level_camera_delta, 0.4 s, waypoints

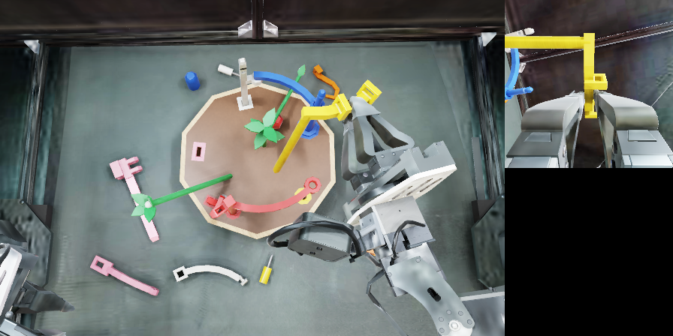R 104 393 149, -31 14 94, 18 -96 20, 8. L -243 506 -80, 46 87 -19, 36 1 93, 24. Camera 718, -1 98 22, 100 1 0

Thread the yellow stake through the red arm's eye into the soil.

R487498489521473487492 L500500500500500500501
